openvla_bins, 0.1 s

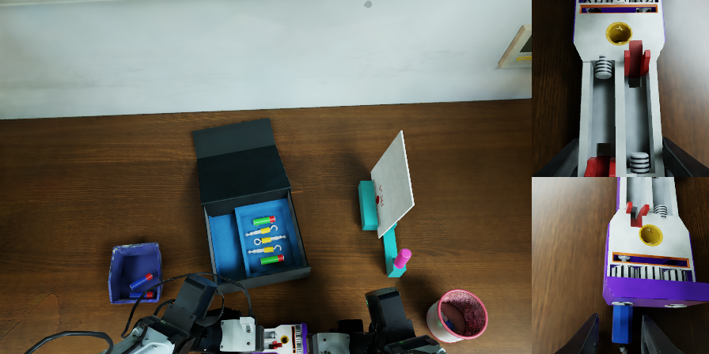R 102 340 863, -70 26 67, -4 -94 33, 26. L -39 326 871, 64 35 68, 2 88 -48, 44. Camera 941, -1 -47 -88

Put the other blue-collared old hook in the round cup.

128 128 128 128 128 128 64 128 128 128 128 128 128 74
